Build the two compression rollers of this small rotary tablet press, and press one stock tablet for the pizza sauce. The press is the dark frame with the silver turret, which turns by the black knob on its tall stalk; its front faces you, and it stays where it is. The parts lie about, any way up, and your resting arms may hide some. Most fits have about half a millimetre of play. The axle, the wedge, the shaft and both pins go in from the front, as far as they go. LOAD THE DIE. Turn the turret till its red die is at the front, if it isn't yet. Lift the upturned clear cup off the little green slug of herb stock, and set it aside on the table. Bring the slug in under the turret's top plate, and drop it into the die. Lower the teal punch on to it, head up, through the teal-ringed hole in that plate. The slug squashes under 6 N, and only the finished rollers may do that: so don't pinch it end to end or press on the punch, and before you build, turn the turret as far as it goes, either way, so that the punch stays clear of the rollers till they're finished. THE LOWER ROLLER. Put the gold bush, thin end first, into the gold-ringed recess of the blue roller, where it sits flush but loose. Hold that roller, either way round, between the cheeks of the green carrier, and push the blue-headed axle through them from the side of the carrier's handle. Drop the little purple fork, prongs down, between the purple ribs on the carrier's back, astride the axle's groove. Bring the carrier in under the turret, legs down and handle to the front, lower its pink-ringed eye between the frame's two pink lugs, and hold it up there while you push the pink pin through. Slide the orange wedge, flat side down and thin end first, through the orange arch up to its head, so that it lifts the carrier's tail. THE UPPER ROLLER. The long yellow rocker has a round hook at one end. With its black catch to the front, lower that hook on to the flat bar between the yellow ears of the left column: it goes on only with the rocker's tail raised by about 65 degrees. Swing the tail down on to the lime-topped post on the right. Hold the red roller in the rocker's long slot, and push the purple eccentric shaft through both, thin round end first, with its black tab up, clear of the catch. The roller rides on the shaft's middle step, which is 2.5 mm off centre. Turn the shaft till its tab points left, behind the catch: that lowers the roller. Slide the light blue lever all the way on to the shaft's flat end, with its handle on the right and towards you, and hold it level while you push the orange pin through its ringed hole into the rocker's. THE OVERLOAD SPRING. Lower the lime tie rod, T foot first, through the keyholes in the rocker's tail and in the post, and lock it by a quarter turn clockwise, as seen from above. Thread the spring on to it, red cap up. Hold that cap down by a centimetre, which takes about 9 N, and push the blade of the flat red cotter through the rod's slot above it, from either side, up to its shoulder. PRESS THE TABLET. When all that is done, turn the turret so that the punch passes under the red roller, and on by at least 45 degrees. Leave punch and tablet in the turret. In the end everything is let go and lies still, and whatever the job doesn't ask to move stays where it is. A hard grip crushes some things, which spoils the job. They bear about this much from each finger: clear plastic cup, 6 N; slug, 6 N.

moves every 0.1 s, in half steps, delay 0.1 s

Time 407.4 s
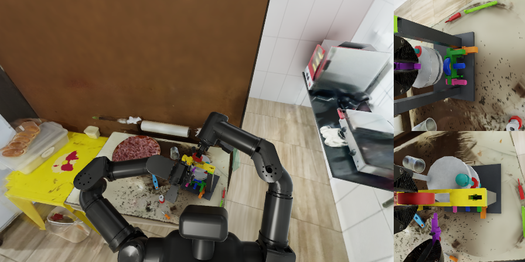C548 R509710399476596511458500409018e569639335 L498730378520588543409500543009e404669335

hold
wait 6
R500506502
R500512502498498501490
R500514500
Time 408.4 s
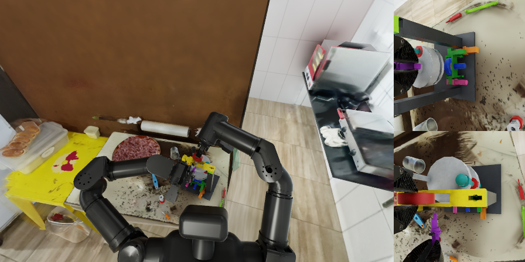C548 R509710399475596511458499409018e569639335 L498729378520588543410500543009e404669336

R502512500
R500508500
R500506500
hold
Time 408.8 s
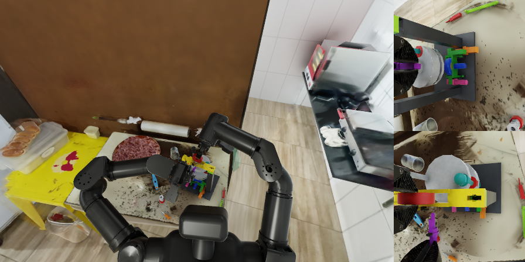C548 R509712400475596510459498409018e569640336 L498729378520588543410500543009e404669336

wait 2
R498502500
R498504500
R498506500
R498508500
R500516500
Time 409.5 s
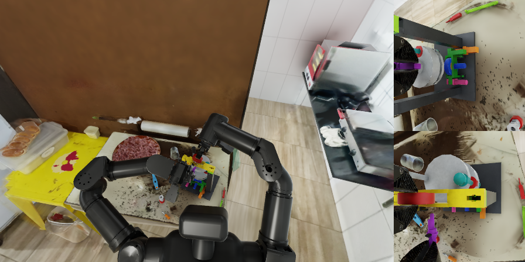C548 R509713400475596510459498409018e570640336 L498729378520588543410500543009e404669336

R500524498
R499526498
R498526500
R498514500
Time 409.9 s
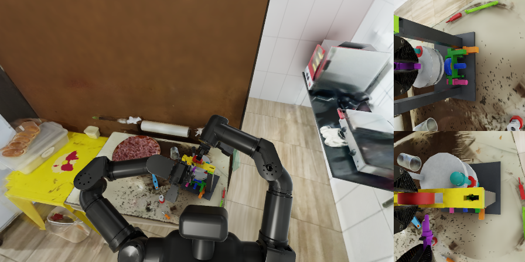C548 R509718400475596510459499409018e571642338 L498729378520588543410500543009e404669336

R499512498
R499514498
R499516498
R498514500
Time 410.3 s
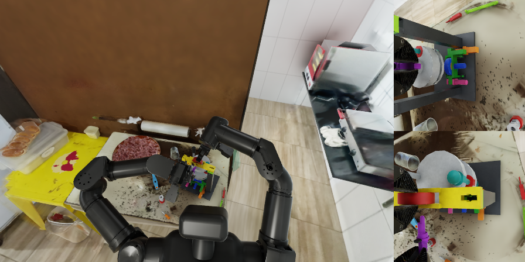C548 R509721400475596510459499409018e572643338 L498729378520588543410500543009e404669336

R498514500
R498516500
R499512498
R499506498e507510506
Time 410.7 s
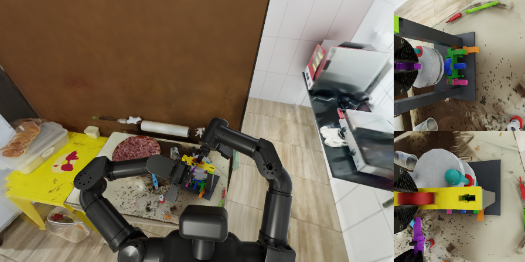C548 R509724400475596510459499409018e572645339 L498729378520588543410500543009e404669336

Re507508506
hold
hold
hold
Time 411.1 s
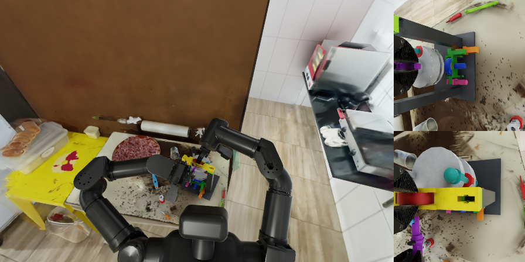C548 R509724399475596509459498409018e573646340 L498729378520588543410500543009e405669336

hold
L500500502498500501492
L501500504
L503498507496498501492
L503500505
L501500506
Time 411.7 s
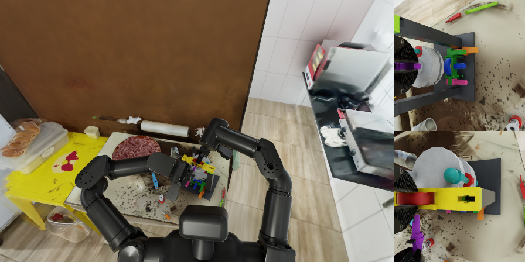C548 R509724399475596509459498409018e573646340 L499729379520589542409500542009e406668336

R500498500 L501502504496500501492
L503502505
L503500503
L501502502
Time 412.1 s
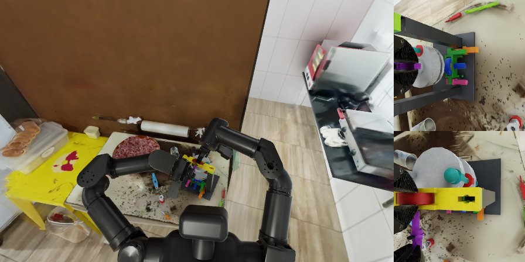C548 R509724399475596510459498409018e573646340 L499729380519589540409501542009e407668337

L501502502
hold
hold
hold
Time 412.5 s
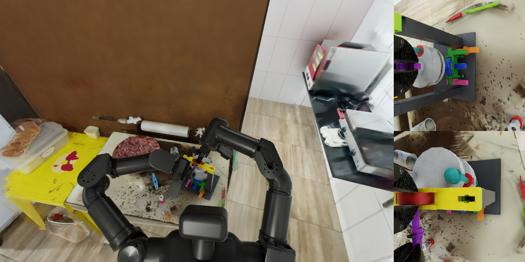C548 R509724399475596509459498409018e573646340 L499729381519590540409501542009e407668338

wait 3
L501502502
hold
L503502505
L503502505
L503502507
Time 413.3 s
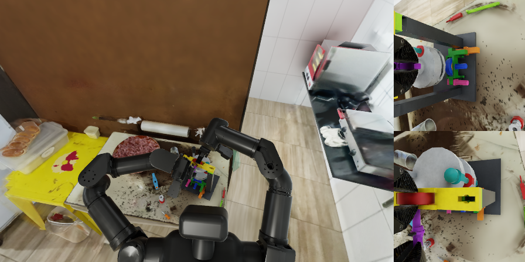C548 R509724399475596510459498409018e573646340 L500729381519590540409501542009e408668338

L503502507
L503502505
L503502505
L501500504
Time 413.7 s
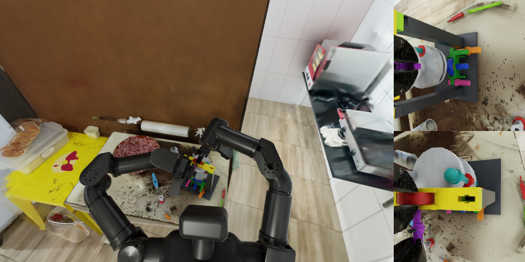C548 R509724399475596510459498409018e573646340 L501729383519590540409501542009e409668339

L501500504
L501500504
L501502504
L503502505
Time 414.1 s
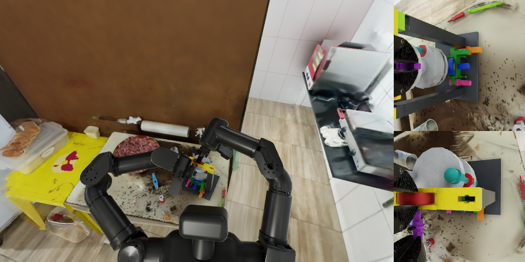C548 R509724399475596510459498409018e573646340 L501729383519590540409501542009e409668339

L503502505
L503500505
L501500504
L501500504
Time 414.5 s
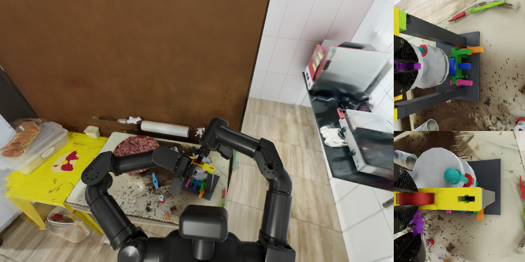C548 R509724399475596510459498409018e573646340 L501729384519590540409501542009e410668340

L503500505
L501500502
L500502502
L500502500
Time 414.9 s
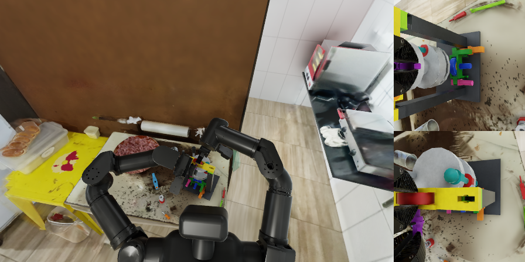C548 R509724399475596510459498409018e573646340 L502729385519590540409501542009e410667340

hold
L503500505
L504500507
L504500509
L504500507
L504500509
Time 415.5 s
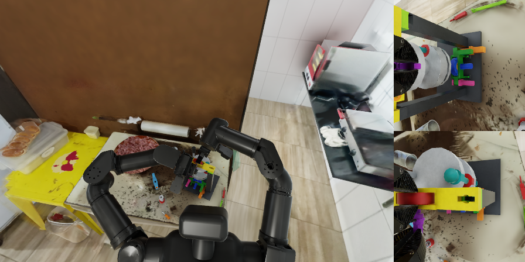C548 R509724399475596510459498409018e573646340 L502729386519590540409501542009e411667340

L504500509
L503498507
L503498507
L503498507
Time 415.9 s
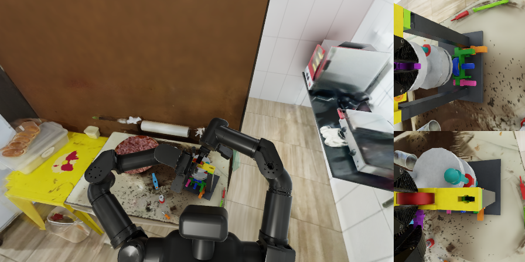C548 R509724400475596510459498409018e573646340 L503729388519590540409501542009e412667341

L503498507
L503498505
L503498507
L503498507
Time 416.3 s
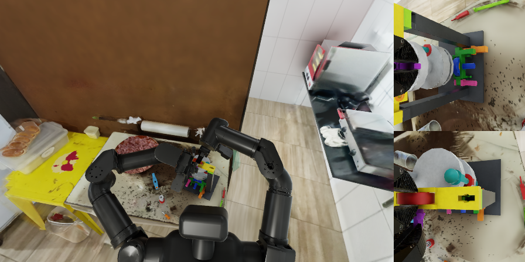C548 R509724400475596510459499409018e573646340 L503729388519590540409501542009e413667341

L504498509
L504498509
L504498511
L505498513
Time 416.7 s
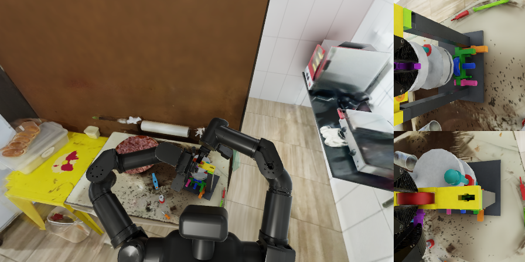C548 R509724400475596510459499409018e573646340 L503729388519590539410500543009e413667342

L505498513
L505496513
L502496509
L502496509
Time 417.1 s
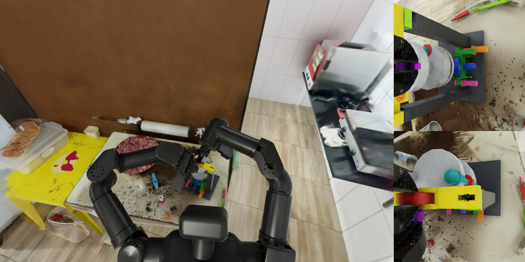C548 R509724400475596510459499409018e573646340 L503729389519590539410501543009e414667342

L502496509
L502496509
L502496509
L502496509
L502496509
L502496509
L502496509
L502496509
L502496509
L502496509
R499502498500498502514 L503496507498496500492
R499502498500498502505 L503496505498494501492
R500502500 L503496505
R503498505 L501496502
R503498505 L501496502
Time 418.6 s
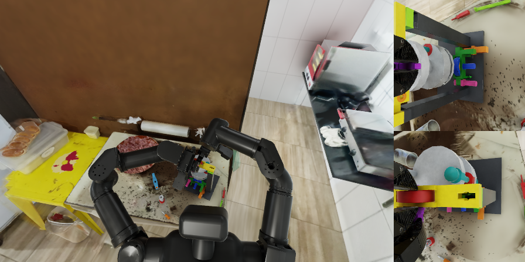C548 R509724399474596509459498409024e573646340 L504729389517591538409500541009e415667343

R503500505 L500496502
R501500502
R501500502
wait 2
L501498502
L501500504
L503500507
L503500507
L501500506
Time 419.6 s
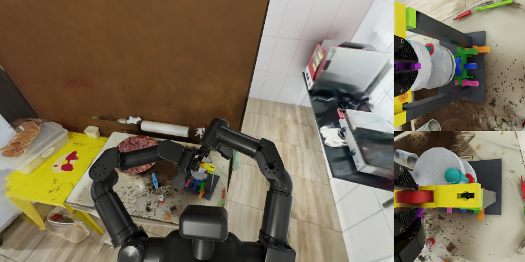C548 R509724400474596510459498409023e573646340 L504729390517591538408501540009e416666343

L501500506
L502500509
L502498511
L502498509
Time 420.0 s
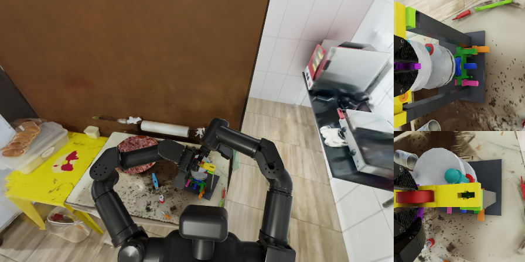C548 R509724400474596510459498409023e573646340 L504729390517591538409500541009e416666343

L502498509
L502498509
L502498509
L502498509
L502498509
L502498509
L502498509
L502498509
L502498509
L502498509
L502498509
L502498509
R500500500500500500514 L502498509
R500500500500500500514 L502498509
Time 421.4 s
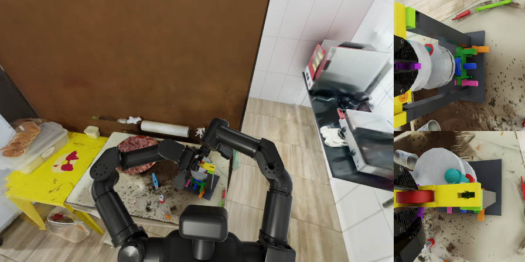C548 R509724400474596510459498409024e573646340 L504729390517591537409500541009e416666343

R501498502500500498511 L502498509
L502498509
R501500504 L502498509
L502498509
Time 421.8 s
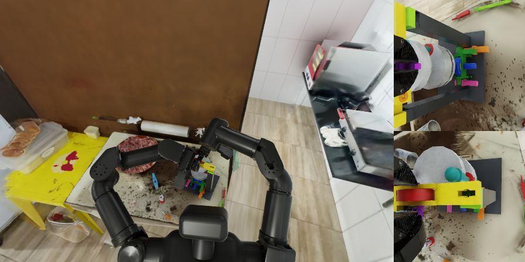C548 R508724399474596509460498409036e573646340 L504729390517591537409500541009e416666343

L502498509
R509474498 L502498509
R515448495 L502498509
R521426497506508512500 L502498509
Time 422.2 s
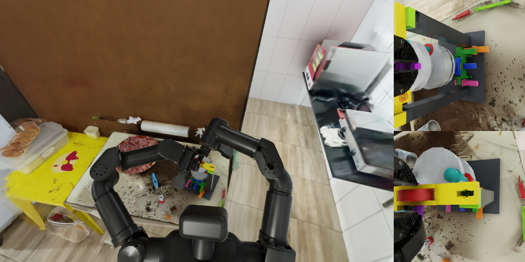C548 R510721399475596509460498408036e574645339 L504729390517591537409500541009e416666343

R526422496508514520500 L502498509
R528430494508518527500 L502498509
R520444492512520529500 L502498509
R522450495511522531500 L502498509
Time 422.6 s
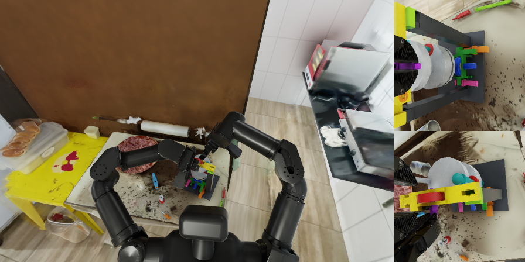C548 R514708398463591517450496413036e587641333 L504729390517591537409500541009e416666343

R522450493511520531500 L502498509
R523452491511520531500 L502498509
R520454486509520531500 L502498509
R519456482509520531500 L502498509
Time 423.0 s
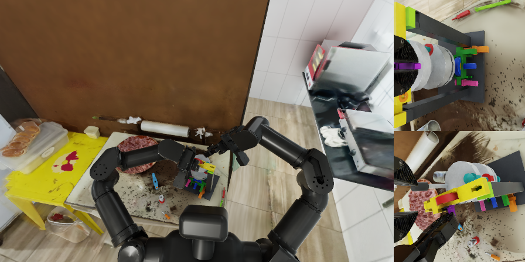C548 R519698397448579531439490422036e607645325 L504729390517591537409500541009e416666343

R517458479511522531500 L502498509
R514462475509522531500 L502498509
R512464468509520531500 L502498509
R511464463510520529500 L502498509
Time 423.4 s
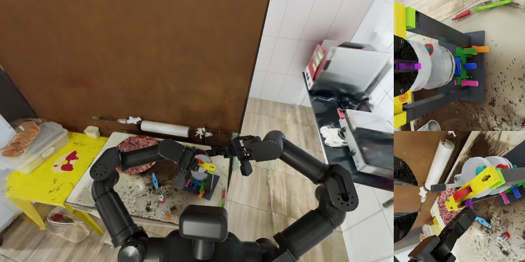C548 R522690393438564546430481432036e622652314 L504729390517591537409500541009e416666343

R509466459510520529500 L502498509
R507464452509520531500 L502498509
R508464448509522531500 L502498509
R510458439510522529500 L502498509
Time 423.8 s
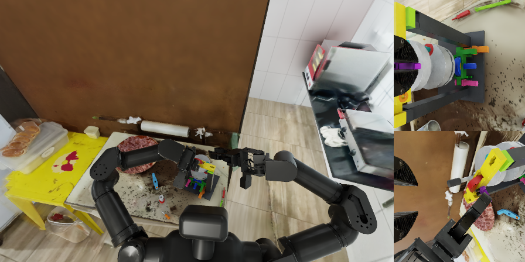C548 R524683385435546560425469442036e634663301 L504729390517591537409500541009e416666343

R510452430510520529500 L502498509
R514440421511514523500 L502498509
R518432412511510515500 L502498509
R522418415513506505500 L502498509
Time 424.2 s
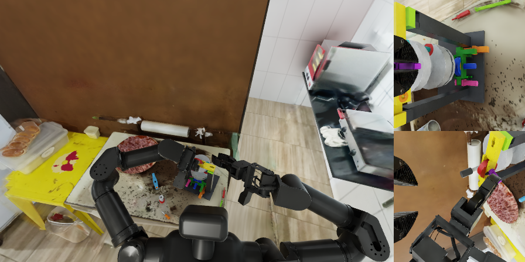C548 R527673371436531570424458450036e640673288 L504729390517591537409500541009e416666343

R523416417513502497500 L502498509
R525412418512500493500 L502498509
R527410420512500493500 L502498509
R517440455511500496500 L502498509
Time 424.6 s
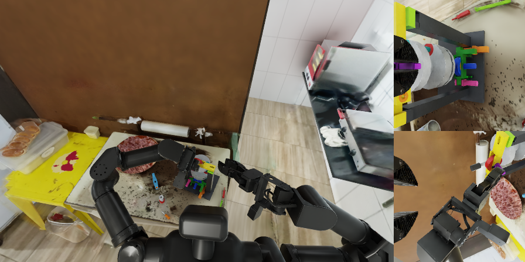C548 R532658354438529573422463449036e642675280 L504729390517591537409500541009e416666343

R506472485506500499500 L502498509
R500496498 L502498509
L502498509
L502498509
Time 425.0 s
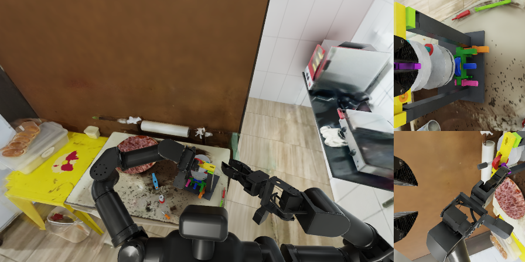C548 R533653350438527574422466448036e642674279 L504729390517591537409500541009e416666343

L502498509
L502498509
L502498509
L502498509
L502498509
L502498509
L502498509
L502498509
L503498507
L501500502500496498492
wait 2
L501500502495498485492
L501500502489498469492
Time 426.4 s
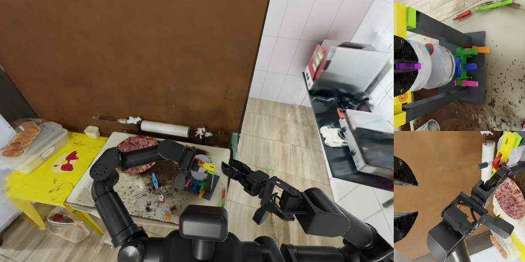C548 R533653350438527574422466448036e641674279 L504729390519591537408503539009e415667343

L499500504486500462492
L499500504486500464492
L499500504486498464492
L499500504486498464492
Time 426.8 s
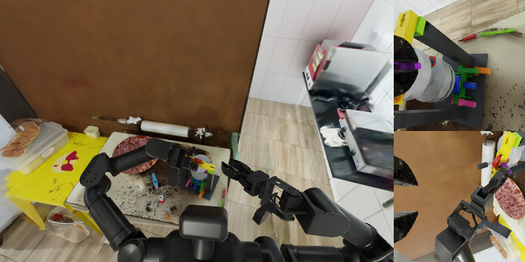C548 R533653350438527574422466448036e641674279 L504729390541587528412529538009e406673338

L499500504484500463492
L499500504484500463492
L499500504484498463492
L499500504486498464492
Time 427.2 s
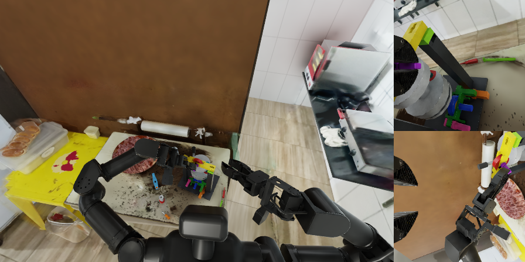C548 R533653350438527574422466448036e641674279 L504729391563576519423555533009e400679333

L499502504486498464492
L499500504484498463492
L499500504484500463492
L499502504484500463492
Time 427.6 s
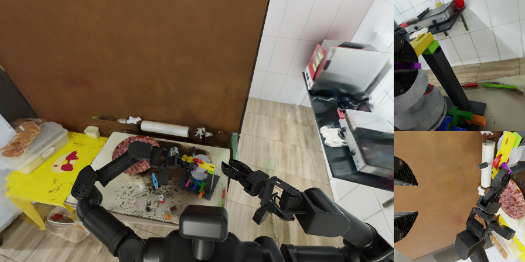C548 R533653350438527574422466448036e641674279 L504729391580559512441576526009e396686330

L499502504484498463492
L500502502484498463492
L500502502484498463492
L499502504484498463492
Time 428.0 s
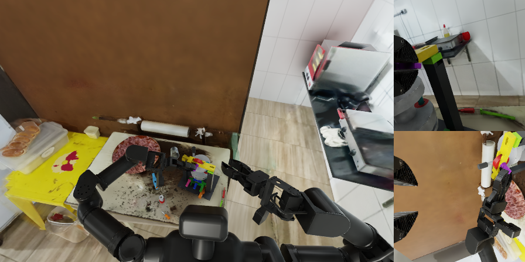C548 R533653350438527574422466448036e641674279 L504729391593537506463591517009e396692329

L501502502484500463492
L501504502484500463492
L501504502484498463492
L501504502484498463492
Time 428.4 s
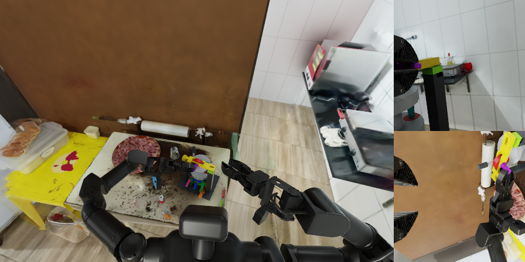C548 R533653350438527574422466448036e641674279 L504729391599512504488599506009e397698330

L501502502490500479492
L501502502497500493492
hold
hold
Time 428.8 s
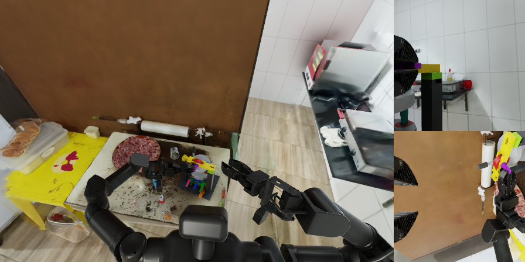C548 R533653350438527574422466448036e641674279 L504730391600500503500600501009e399702331

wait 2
L501500502498498500514
L501500502500500500512
L500500500500500500510
L499504494
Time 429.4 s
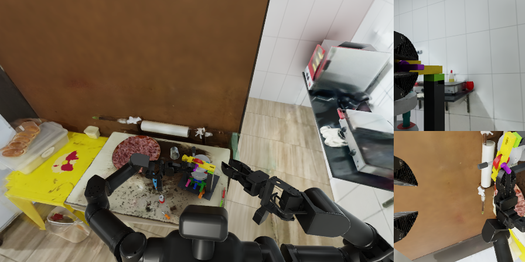C548 R533653350438527574422466448036e641674279 L504729392600499504501600501018e399702331

L499502496
hold
hold
L488502499
L476500498
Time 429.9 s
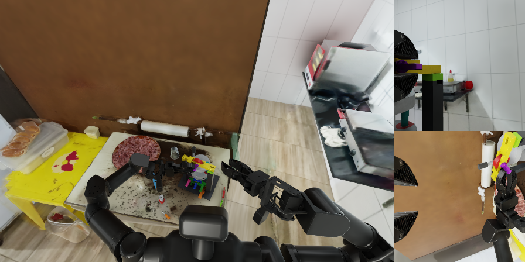C548 R533653350438527574422466448036e641674279 L504729391600499504501600500020e399702331

L469500501
L469500501
L479500501
L478502505498498500540
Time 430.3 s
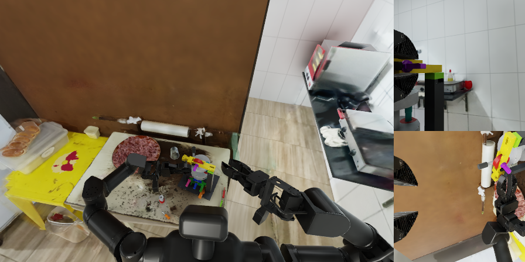C548 R533653350438527574422466448036e641674279 L499730391600499504501600500020e398701329

L474504504494498501540
L470508507491496502534
L470506505492496500515
L470506505492496500506
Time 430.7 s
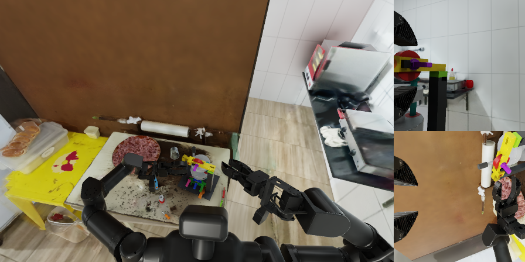C548 R533653350438527574422466448036e641674279 L494730391600500505501600496060e397701328

L472506506492496500500
L473510508489494502500
L475512511485492503500
L473514510483492502500
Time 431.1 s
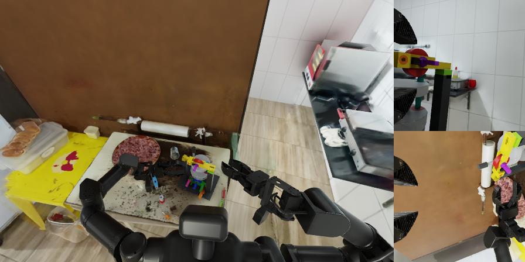C548 R533653350438527574422466448036e641674279 L488732392600500509501599488063e396701327

L473516510484494500500
L482512506490496500500
L484510507489494502500
L480512508485494501500
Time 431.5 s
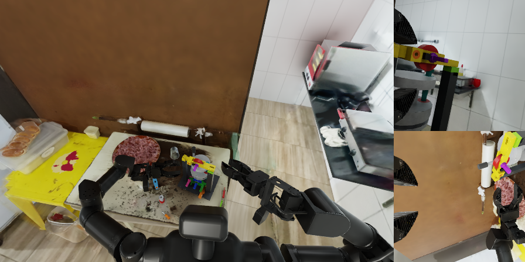C548 R533653350438527574422466448036e641674279 L484734394599502513501598478063e395701326

L473514508483494502500
L475516511481492502500
L484508507489496502500
L483512504489496502500
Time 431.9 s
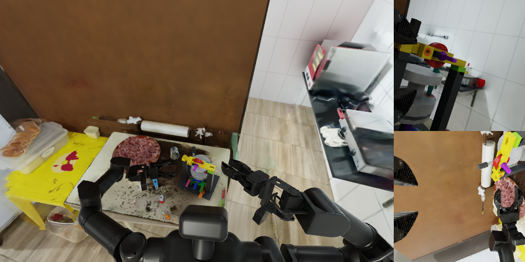C548 R533653350438527574422466448036e641674279 L480736396598504517501594467063e394701325

L479510510485494501500
L475516509483492502500
L473516510483492502500
L482510506491496502500
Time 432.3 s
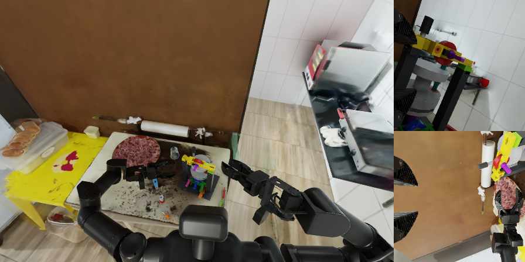C548 R533653350438527574422466448036e641674279 L476739397598507521502590457063e394700325

L485512505491496502500
L480512508485494501500
L473516508484492500500
L473518508484492500500
